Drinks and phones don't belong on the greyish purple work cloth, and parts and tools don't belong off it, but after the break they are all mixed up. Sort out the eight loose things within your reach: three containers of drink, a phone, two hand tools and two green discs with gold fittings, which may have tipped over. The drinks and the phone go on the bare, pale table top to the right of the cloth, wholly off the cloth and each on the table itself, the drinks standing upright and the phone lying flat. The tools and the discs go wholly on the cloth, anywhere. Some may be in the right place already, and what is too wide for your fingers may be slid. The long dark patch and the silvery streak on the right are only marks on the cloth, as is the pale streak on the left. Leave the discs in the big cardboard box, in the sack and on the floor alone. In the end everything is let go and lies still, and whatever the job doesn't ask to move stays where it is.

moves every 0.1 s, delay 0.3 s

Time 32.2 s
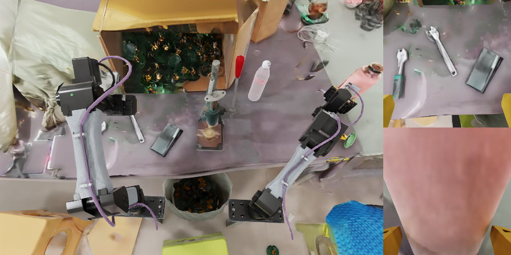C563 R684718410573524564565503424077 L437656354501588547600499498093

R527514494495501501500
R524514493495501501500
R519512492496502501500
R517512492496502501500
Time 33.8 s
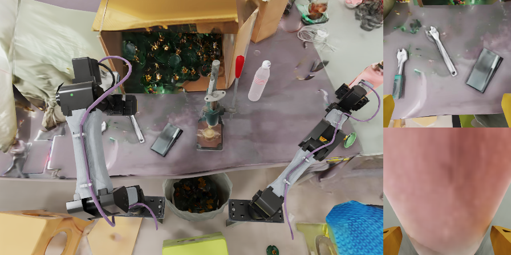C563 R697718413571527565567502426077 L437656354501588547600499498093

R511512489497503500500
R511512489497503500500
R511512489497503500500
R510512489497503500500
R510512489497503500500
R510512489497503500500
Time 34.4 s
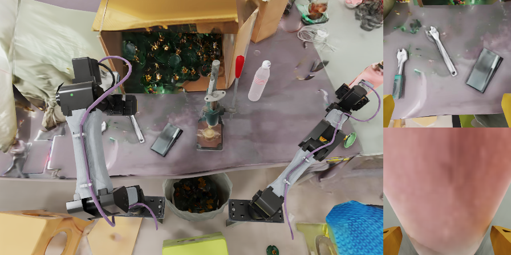C563 R697718413571527565567502426077 L437656354501588547600499498093

R510512489497503500500
R510512489497503500500
R505508484497503500500 L509511501501505500500
R499504480497503500500 L517522501502510500500
R489499471497503500500 L527539499502514499500
R480475468 L533543500505517498500
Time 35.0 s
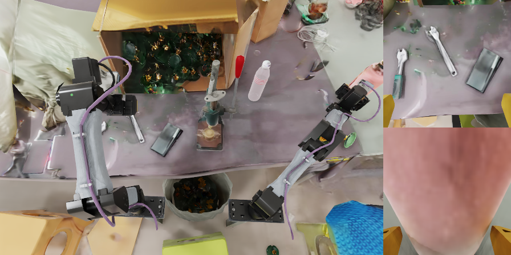C563 R698719413571526565567502426077 L437657354502589546600499498093

R465434473500500493500 L536547502508519498500
R452423475497498492500 L537550504510520498500
R443414475495495492500 L538552505512520498500
R441408475494493493500 L538552507514520497500
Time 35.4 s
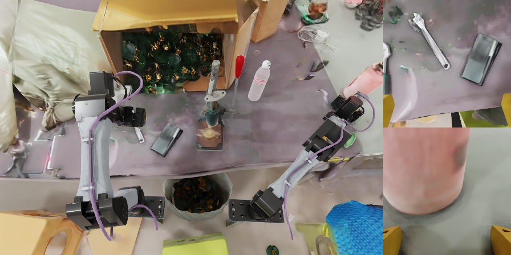C563 R692730399571539558563500422077 L445674350508591540599498485093

R436415473494491497500 L537548508515520496500
R432431468493490503500 L536545509516520496500
R429451460493489508500 L533536511517518496500
R427465456493488512500 L530528511516516496500
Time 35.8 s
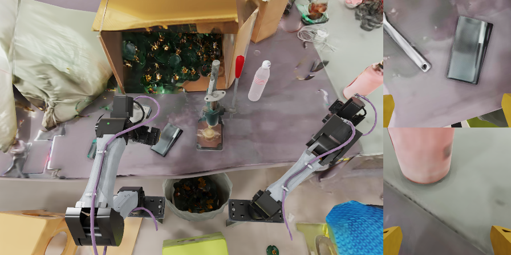C563 R678712386571545555564491424077 L455696346517590539594497467093

R427473455495488514500 L525519512516514496500
R429475456497488514500 L523515511514512496500
R439478462500490512500 L513507509511507497500
R446481470501491511500 L506500508507503498500
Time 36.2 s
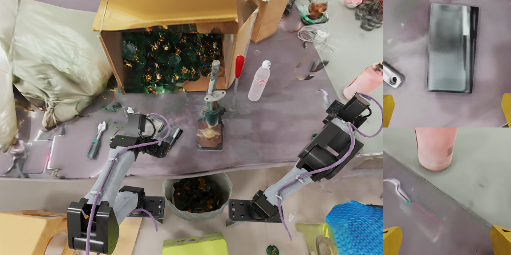C563 R660700371564555554569491428077 L463711345525587542588498453093

R459489485501492508500 L503495508505501498500
R469494495501492506500 L503496506504501498500
R476497500502493504500 L503496504504502498500
R479496502503494503500 L503496504503502498500
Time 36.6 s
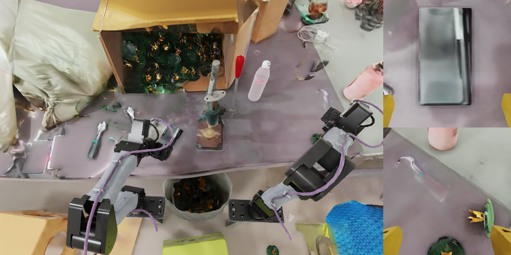C563 R648694359557561556572496431077 L465715346527585545586500450093

R481494502503495502500 L503497504503502498500
R482491503503495501500 L504497503503502499500
R483491503503495501500 L504497503503502499500
R483490503504495501500 L504497503503502498500
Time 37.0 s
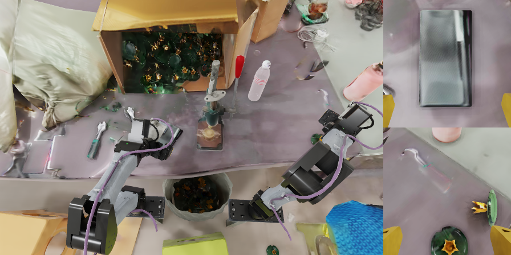C563 R647695359554563556573498432077 L465714346527585546586500450093

R483490504504495500500 L502497504503501498500
R483490504504495500500 L503497504503501498500
R483490504504495500500 L504497503503502498500
R483489504504495500500 L504497503503502499500
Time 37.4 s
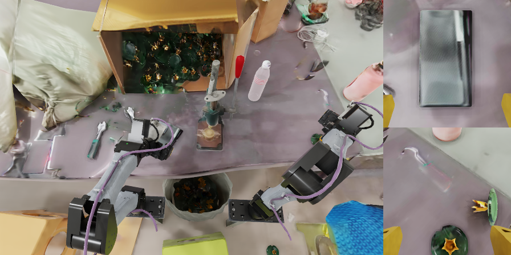C563 R646695359554564555573498432077 L465714346527585546586500450093

R483489504504495500500 L503497503503502499500
R486488504504496500500 L503497503503502498500
R488488504504496500500 L502497503503501498500
R488489504503496500500 L503497503503502499500
R488489504503496500500 L504497503503502499500
R488489504503496499500 L504497503503502498500
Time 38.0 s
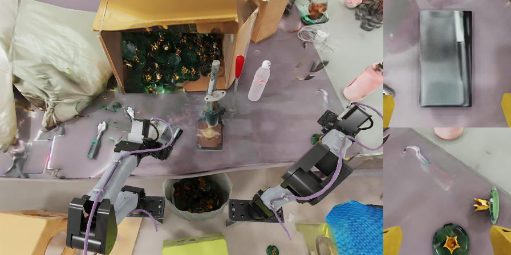C563 R645696358553564556574499432077 L465714346527585546586500450093

R488489504503496499500 L503497503503502498500
R488489504503496499500 L502497503503501499500
R488489504503496499500 L504497503503502499500
R488489504503496499500 L504497503503502498500
R491490503503497499500 L502497503503501498500
R493494504 L502497503503501499500
R495499503 L504497503503502499500
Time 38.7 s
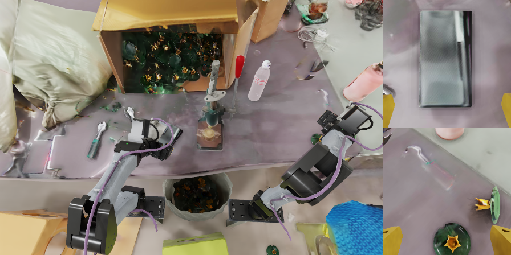C563 R644694358552563558574499433077 L465714346527585546586500450093

R496502503 L504497503503502498500
R496501503 L502497503503501498500
R497501503 L502497503503501499500
R497501503 L504497503503502499500
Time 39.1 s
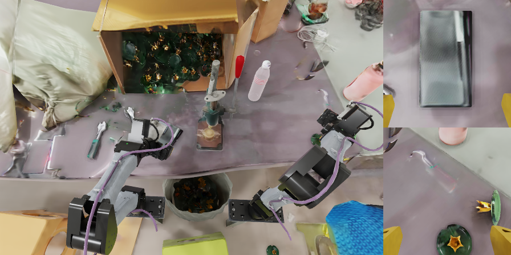C563 R643693359552562559575500434077 L465714346527585546586500450093

R497501503 L504497503503502498500
R497501503 L502497503503501498500
R497501503 L502497503503501499500
R497501502 L504497503503502499500
L504497503503502498500
L502497503503501498500
L502497503503501499500
L504497503503502499500
L506507509503502498500
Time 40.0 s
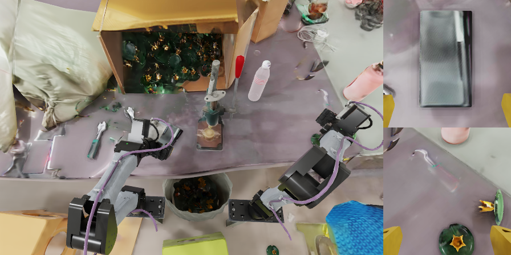C563 R643693359551562559576500435077 L465714346527585546586500450093

L507514514503501498500
L508520516502501499500
L507515512503501499500
L507510513504501498500
L506507513505500498500
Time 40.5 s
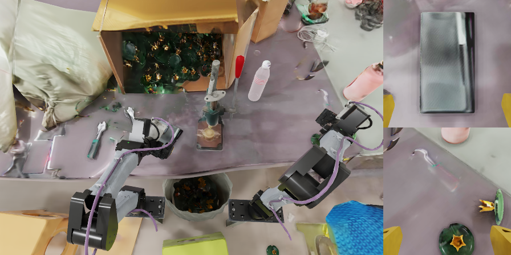C563 R643693359551562559576500435077 L465718348527585545586499449093

L506510512504500498500
L505510509503500499500
L505508508
L505507508
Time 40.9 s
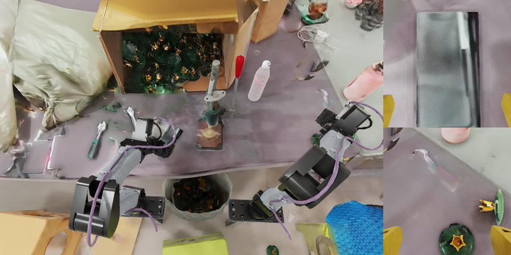C563 R643693359551562559576500435077 L467722351528585546586500449093

L505508508
L504509506
L503507505
L501504503
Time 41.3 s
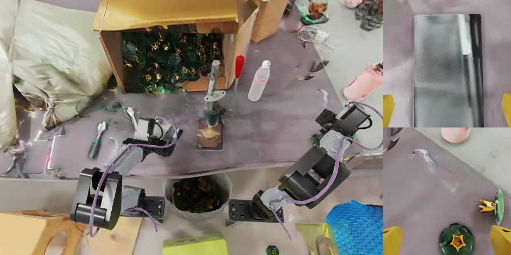C563 R643693359551562559576500435077 L468724353528584546585500448093

L501502502
L501502501
L501503500
L501503500
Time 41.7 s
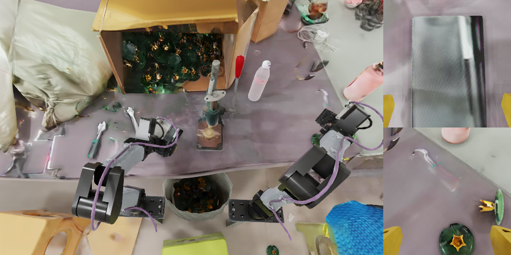C563 R643693359551562559576500435077 L468725354529584547585500448093

L501503500
L501503500
L500503500
L501503500
L500503500
L500503500
L500503499
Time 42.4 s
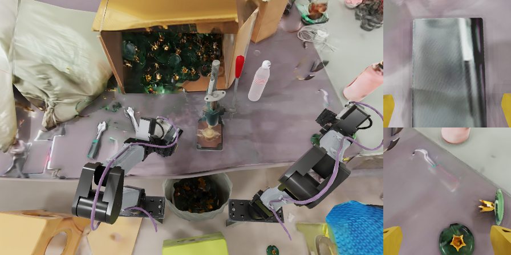C563 R643693359551562560576500435077 L469725354529583547586500448093

L500503499
L500503499
L500502500
L500502500
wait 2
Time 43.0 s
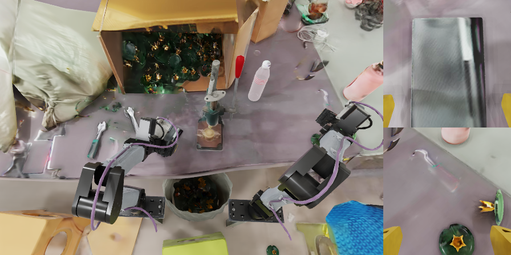C563 R643693359551562560576500435077 L469725354529583547586500448093

L501507501
L501511501
L501512502
L502509504
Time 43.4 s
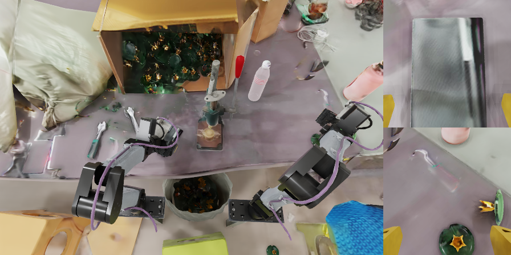C563 R643693359551562560576500435077 L469726354529583548586500448093

L502506506
L502505506
L502506505
L502505504
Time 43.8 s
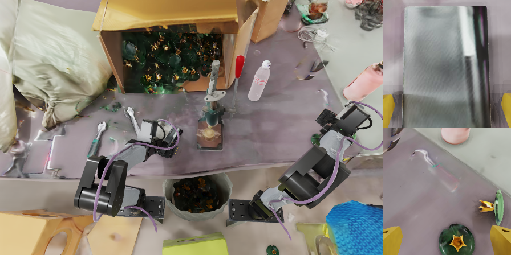C563 R643693359551562560576500435077 L469730354528584546586500448093

L501503503
L500503500
L499503499
L499503498
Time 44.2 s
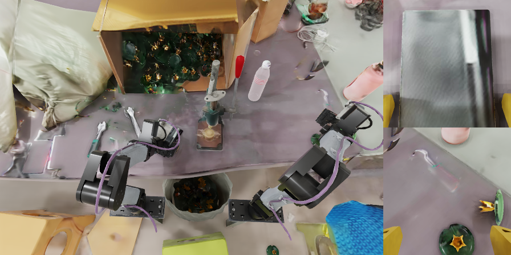C563 R643693359551562560576500435077 L470731356529583548586500449093

L499503498
L499503498
L499503498
L499503498
L499503498
L499503497
L499503497
L499503497
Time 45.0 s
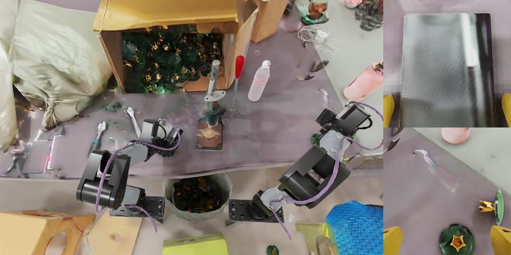C563 R643693359551562560576500435077 L470731356529582549586500449093

L499503497
L499503497
L499503497
L499502497498501500460
L499501497498501500460
L499501497499501500460
L499501497499501501460
L499501497499501501460
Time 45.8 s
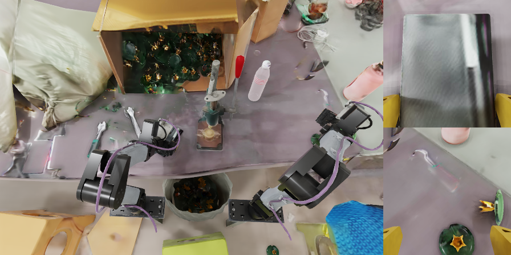C563 R643693359551562560576500435077 L470731356529582549586500449081

L498501497
L498501497
L499501497
L499501497
L499501497
L499501497
L498501497
L498501497
L499501497
L499501497
L499480501500501500490
L500460504502501499490
L507440498503503499490
L515424496505506498490
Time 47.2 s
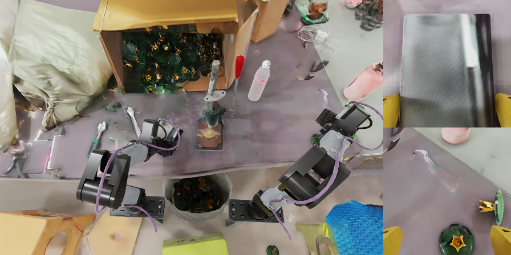C563 R643693359551562560576500435077 L470731356529582549586500449081

L533425484507515497490
L547436468505522497490
L557456453501528498490
L560466448500530499490
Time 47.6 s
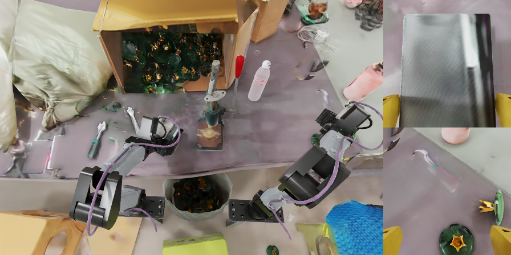C563 R643693359551562560576500435077 L473716353531582547583501444081

L565469457501528499490
L570467467503525497490
L577466489504511496490
L581469507503498495490
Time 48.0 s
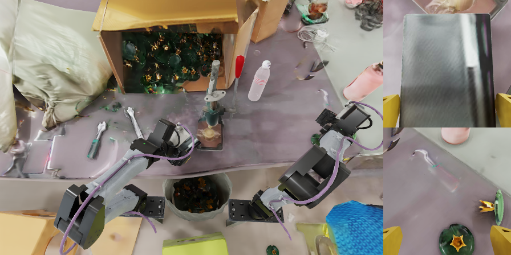C563 R643693359551562560576500435077 L491711334542585530558500419081

L582471526504482494490
L584470540506471492490
L584469551509462490490
L583469557510457489490
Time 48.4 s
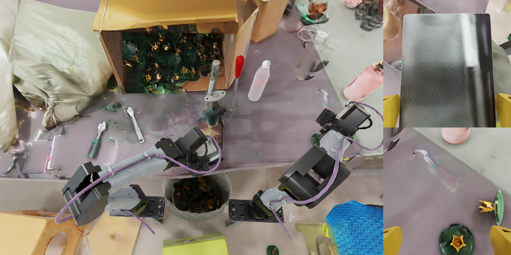C563 R643693359551562560576500435077 L513710326540590520546500411081

L576473559512455490490
L567478558512455492490
L554486557510455493490
L544493557508455494490
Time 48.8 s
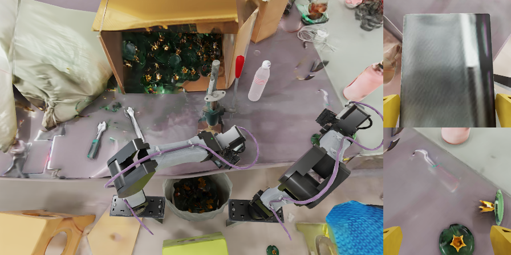C563 R643693359551562560576500435077 L540709339530588537571505430081

L532498556507459494490
L525501554506462494490
L513505548505469494490
L507507545504474494490
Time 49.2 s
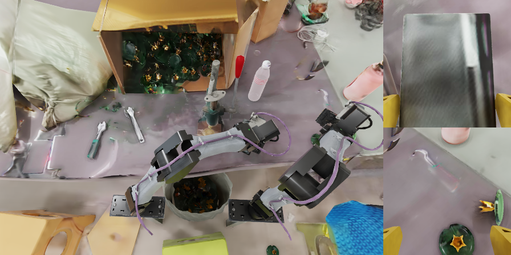C563 R643693359551562560576500435077 L561713354516585551592505462081

L497509535503481497490
L495508526504487498490
L495504516504492499490
L498499512504494498490
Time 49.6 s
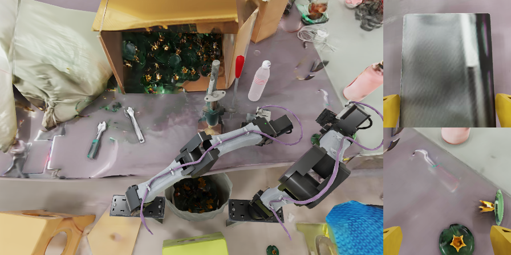C563 R643693359551562560576500435077 L569721365508584554599501484081

L500502511504495498490
L500507511504496499490
L500509510503496499490
L501510510503496498490
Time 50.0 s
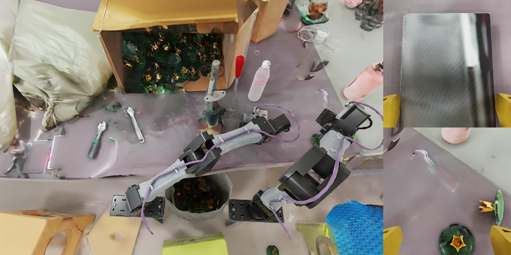C563 R643693359551562560576500435077 L568726366505584553599502487081

L502503511504496497490
L502500511504497497490
L501499510503497498490
L500499510503497498490
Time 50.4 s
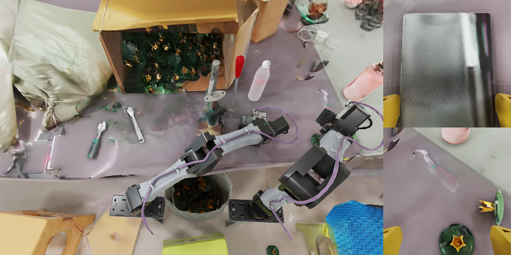C563 R643693359551562560576500435077 L567730366503585553599504488081

L500499509503497498490
L500499509503497498490
L500499509503497498490
L500499509503497498490
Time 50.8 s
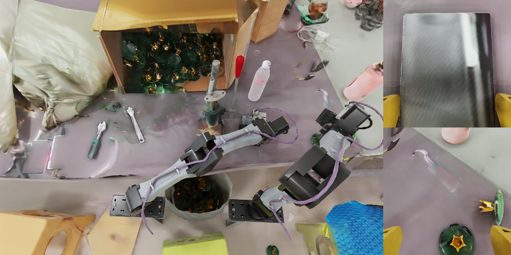C563 R643693359551562560576500435077 L568730366504584553599503488081

L499499509503497499490
L499499509503497499490
L499499508503497499490
L499498508502497499490
L499498508502497499490
L499498508502497499490
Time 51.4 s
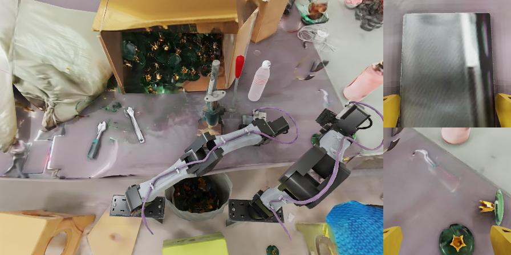C563 R643693359551562560576500435077 L568730367504584554599503489081

L499498508502497499490
L499498507502497499490
L498498507502497499490
L498498506
L498497506
L498497506
L498497506
L498497506
L498497506
L498497505
L498497504
L498497503
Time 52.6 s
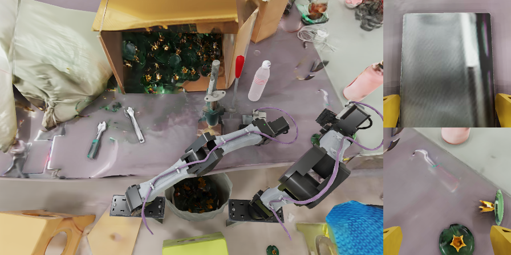C563 R643693359551562560576500435077 L568731367504583555599502490081

L499497502
L499497502
L499497502
L499497502
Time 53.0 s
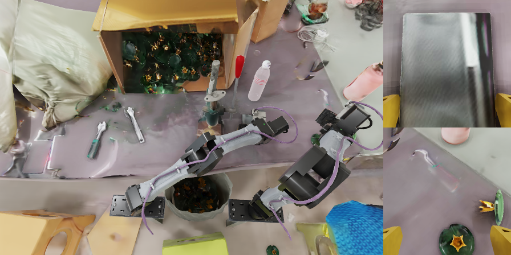C563 R643693359551562560576500435077 L568731368504583555600502491081

L499497501
L499497502
L499497501
L499496501
L499497502
R500500500500500500516 L499497502500500500514
R501500500500500500516 L499497501500500500513
R500500500500500500509 L499497501500500500512
L499497500
L500497499
L500497499
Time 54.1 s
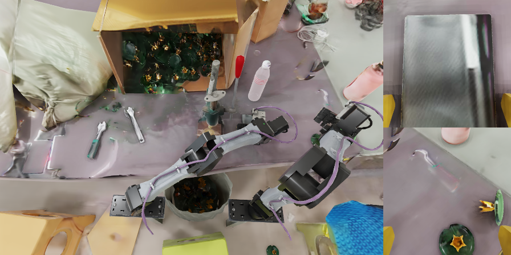C563 R643693359551562560576500435092 L568731369503583555600502491093

L500497499
L500497499
L498482495
L497467492
L494445487
L494423483
L484412469503505505500
L473408456504509512500
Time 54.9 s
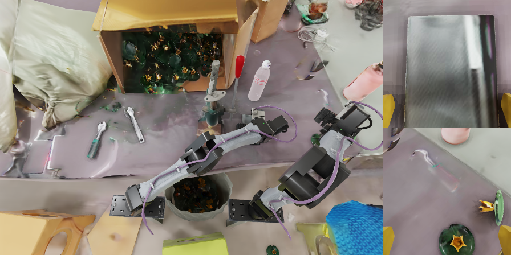C563 R643693359551562560576500435092 L567729368502584555600503491093

L460421443502517522500
L453437439500524529500
R485504498499499500500 L441456444496528533500
R470508495498498500500 L433466451494529535500
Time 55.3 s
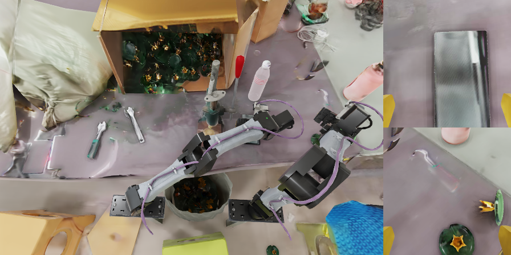C563 R643693359551562560576500435092 L562707361499582557599510487093

R453513492497496500500 L426468457491529531500
R448513491498496500500 L423465459489529526500
R445514489499495499500 L419465464487525518500
R443516488500495498500 L418468467484521511500
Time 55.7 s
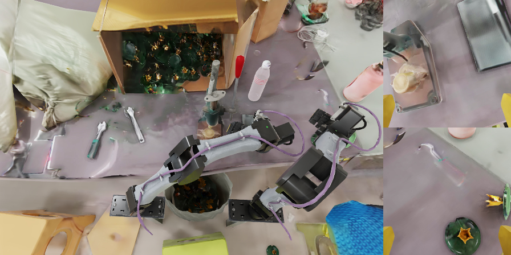C563 R633696359547563561579500439092 L544699346487583555584538462093

R440518488500492498500 L418475471482513502500
R439518488501491498500 L416481476481507496500
R440518488502489498500 L416486479481498489500
R440519487503487499500 L420489478482493484500
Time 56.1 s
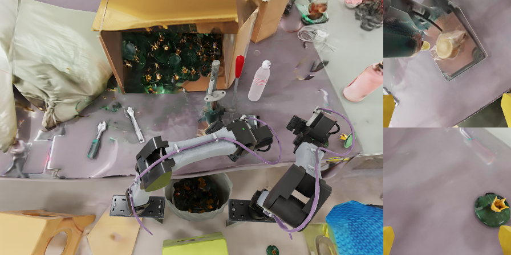C563 R611701356539564566586499450092 L519689339485586549569545443093

R442519487503486499500 L424492479485486480500
R444519488503485500500 L427495480487481478500
R452516491504486500500 L431498481491477478500
R460513492503488500500 L435499482494474479500
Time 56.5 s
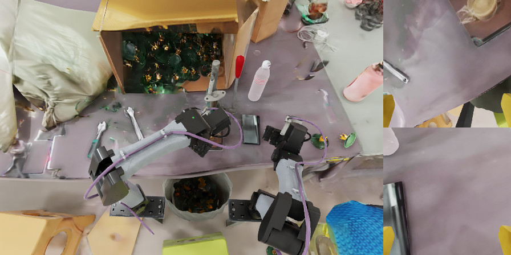C563 R587708352525563574595499468092 L490683339490593537581529449093

R469510494503491501500 L440501482497473482500
R474507495503492501500 L443502483500473484500
R487507497501496501500 L444503484502473487500
R497507498498499500500 L444503486504472490500
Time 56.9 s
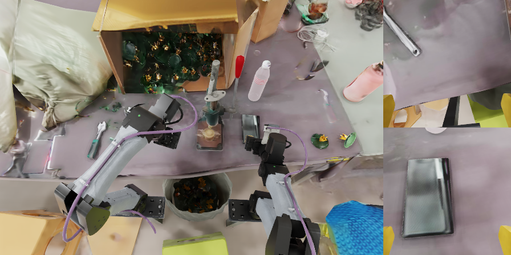C563 R570713349509561579599500488092 L463681339495594533598511483093

R503504499 L442503488506472493500
R503504500 L441503491508473495500
R503504500 L437502496510475498500
R503503500 L436499501513477501500
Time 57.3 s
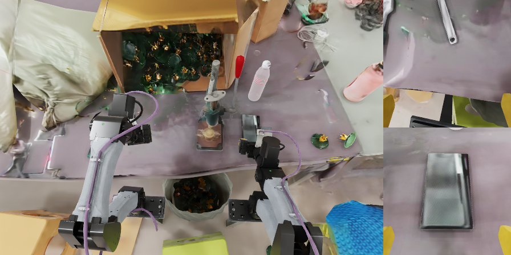C563 R566715349505560580600500493092 L439681336487594532597505525093

R503503500 L434498505514482504500
R503503500 L431500508514485505500
R503503500 L432500510514489506500
R503503500 L433498511514493508500
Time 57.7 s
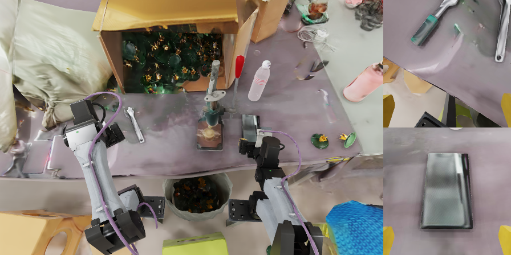C563 R566715348505560580600500493092 L414681331473592529579505561093

R503503500 L445495513514498508500
R503502500 L453493514514501509500
R502500500 L473490517512505508500
R502500501 L487489518511507506500
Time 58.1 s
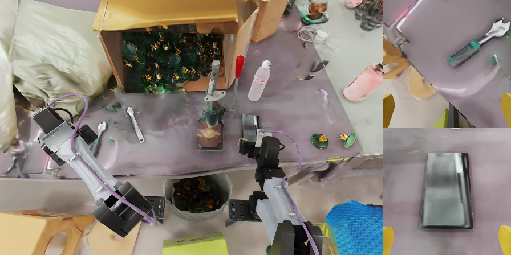C563 R566715348505561579600500493092 L391684329463589526565505576093

R502499501 L497489518510508505500
R502499501 L500490516509508503500
R502499501 L501491514508507503500
R502498501 L502492513507507503500
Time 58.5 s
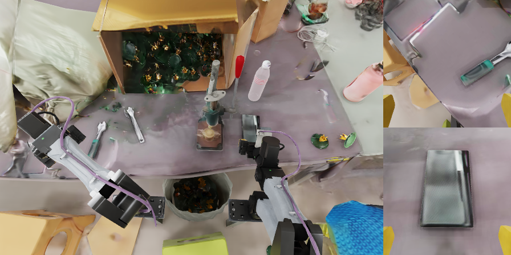C563 R566716348505562579600500493092 L384684330459587529563504577093

R502499501 L501492513507506503500
L501492513507506503500
R501499501 L502492513507506503500
R501499501 L502492513507506503500
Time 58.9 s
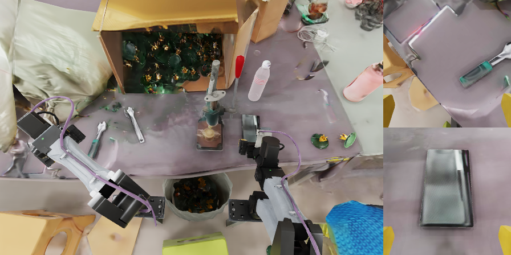C563 R566716348505562578600500493092 L384684330459586530564504577093

R501499501 L502492513507506502500
R502499501 L502492513507506502500
R502499501 L502492513507506502500
R502498501 L502492513507506502500
R501498501 L502492513507506503500
R501498501 L501492512507505503500
R501498501 L501493509506504502500
R502498501 L502495507504504502500
R502498501 L503496505504503501500
R501498501 L503496505503503501500
